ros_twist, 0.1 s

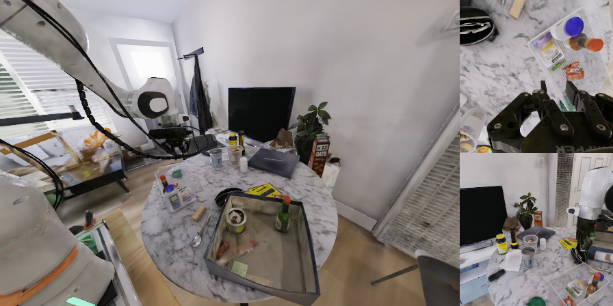R 436 153 249, 1 4 -100, -67 74 2, 37. Camera 156 -430 567, 66 59 -47, 63 -77 -8

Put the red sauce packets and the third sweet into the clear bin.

twist: {linear: {x: 0.032, y: -0.083, z: 0.064}, angular: {x: -0.01, y: 0.02, z: -0.71}}
gripper: {position: 0.037}
